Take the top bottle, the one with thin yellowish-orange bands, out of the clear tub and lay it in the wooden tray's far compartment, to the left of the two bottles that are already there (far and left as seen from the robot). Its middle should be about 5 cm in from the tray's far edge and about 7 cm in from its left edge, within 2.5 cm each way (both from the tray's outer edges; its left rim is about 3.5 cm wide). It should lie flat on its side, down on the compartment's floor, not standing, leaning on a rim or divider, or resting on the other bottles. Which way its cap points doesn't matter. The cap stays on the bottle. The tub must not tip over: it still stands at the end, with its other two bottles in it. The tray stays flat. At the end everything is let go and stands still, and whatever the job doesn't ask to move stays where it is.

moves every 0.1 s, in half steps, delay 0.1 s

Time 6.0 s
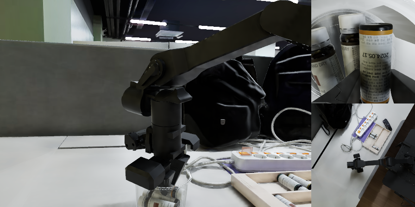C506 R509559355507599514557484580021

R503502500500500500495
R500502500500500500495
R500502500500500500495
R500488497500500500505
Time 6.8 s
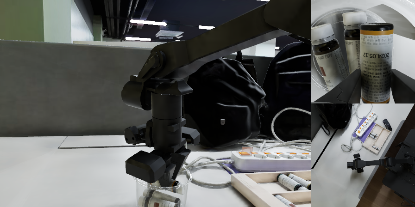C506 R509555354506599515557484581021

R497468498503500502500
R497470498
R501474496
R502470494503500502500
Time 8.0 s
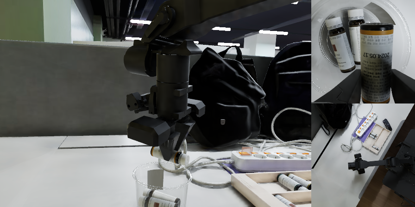C506 R509539351503598518557483580021

hold
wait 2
R514502508
R549508531496500499500
R597516558491500498500
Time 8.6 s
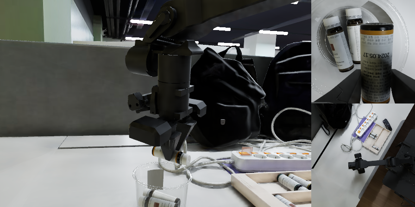C506 R511539353503598518558483580021

R642520575490500497500
R671528573488500499500
R684530557489500501500
R684530537488500503500
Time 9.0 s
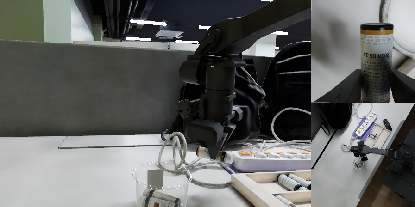C506 R540544366504599510558490581021

R665526520490498503500
R630518506495498503500
R580512499
R530504498
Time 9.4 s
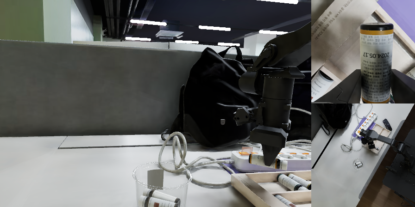C506 R570548369501600504558496581021

hold
hold
hold
hold
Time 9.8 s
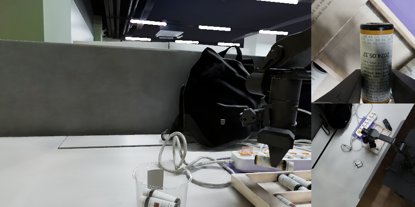C506 R572548369500600504558496582021

hold
R500512500
R500524503
R500528503
R500526503497502500500
R500522503
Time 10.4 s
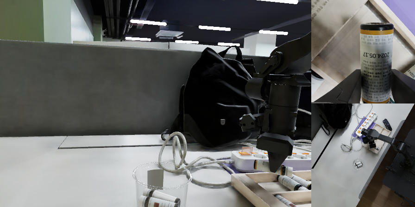C506 R572552369500600504558497582021

R500516503
R500516500
R498516499
R498516499
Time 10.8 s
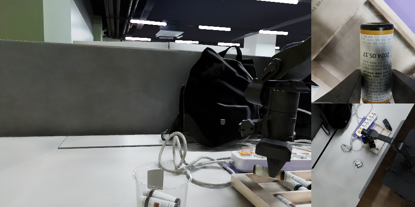C506 R572555370500600504558497581021

R500514500
R501514498
R501514498
R500512500
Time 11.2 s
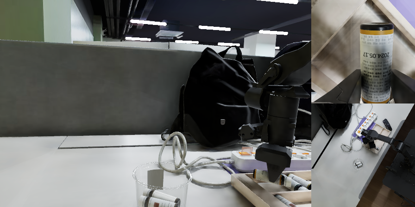C506 R572558369500600504558497581021

R498510499
R500510500
R500510500
R498512499
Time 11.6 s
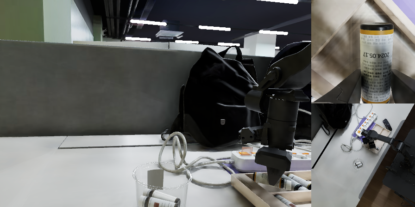C506 R572559369500600504558497581021

R498510499
R500510500
R500510500
R500510500
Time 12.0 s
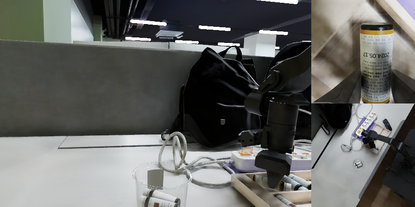C506 R572561369500600504558497581021

R500510500
R500506500
R501504498
R501504498
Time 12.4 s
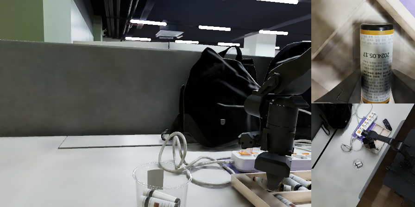C506 R572562369500600504558497581021

hold
hold
R498502499500500500524
R500502500500500500524
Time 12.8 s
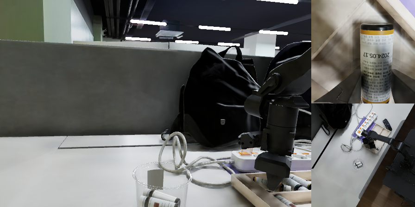C506 R572563369500600504558497581025

R501502498500500500515
hold
hold
hold
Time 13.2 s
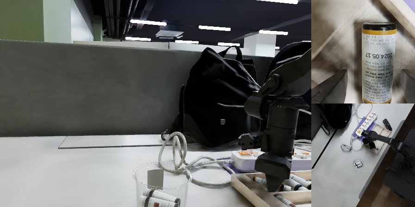C506 R572563369500600504558497581043

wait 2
R500488500
R499476502
R499470502
R498470499
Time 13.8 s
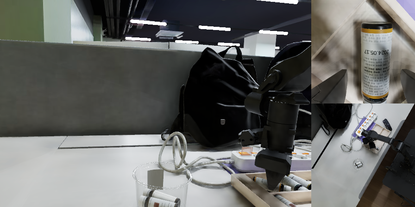C506 R572560369500600504558497581043

R500470500
R500468500
R500468500
R500474500
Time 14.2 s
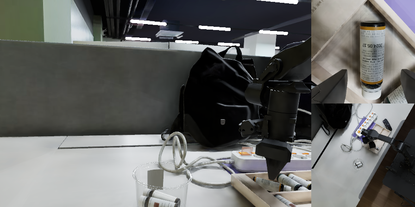C506 R572554370500600504558497581043

R501474498
R502474497
R501470496
R501470496
